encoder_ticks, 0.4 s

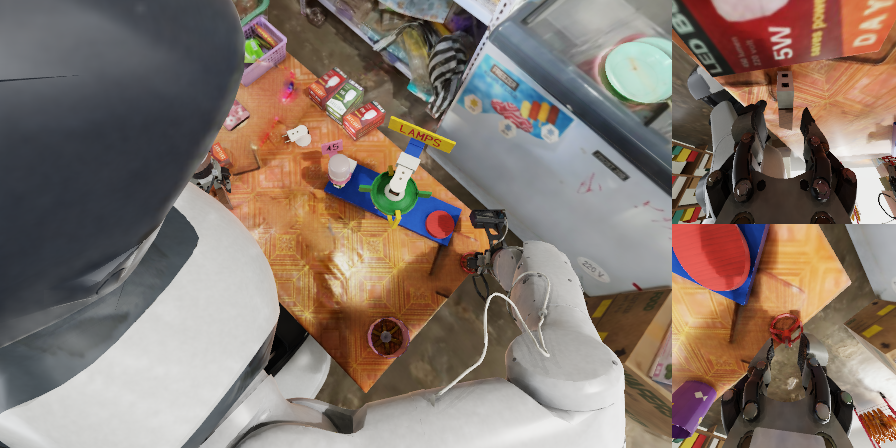R joints 15 -57 -65 -67 14 -20 21, 492 -315 47, 17 19 -97, 72 -69 -1, 34. L joints 47 -12 -2 -127 -100 38 35, 159 272 49, -5 -13 -99, 93 -35 0, 42. Camera 128 -177 925, 20 19 -96, 71 -71 1
2224,1396,1308,1282,2203,1818,2283,34,2584,1916,2030,603,908,2485,2451,42

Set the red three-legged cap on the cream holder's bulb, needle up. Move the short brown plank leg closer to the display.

2193,1382,1314,1315,2206,1813,2274,35,2593,1895,2037,630,922,2473,2445,42
